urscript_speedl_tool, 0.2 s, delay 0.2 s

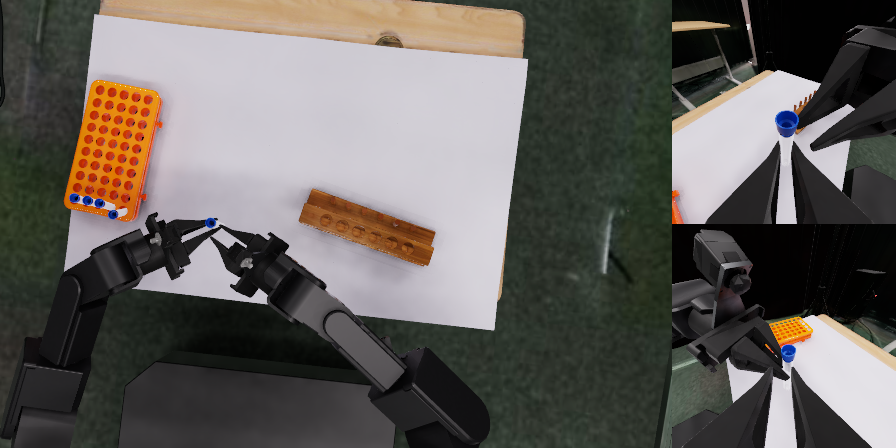R -180 1294 28, -76 35 55, 59 1 81, 20. L -200 1324 44, 84 36 40, 43 -2 -90, 11. Camera 1507, 0 100 4, 100 0 0

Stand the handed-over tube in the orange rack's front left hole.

speedl(in_tool([-0.036, 0.000, -0.108, 0.01, 0.00, -0.03]), a=5) # right
rq_move(184) # right
speedl(in_tool([-0.057, -0.164, -0.185, 0.18, -0.04, -0.07]), a=5) # left
rq_move(241) # left
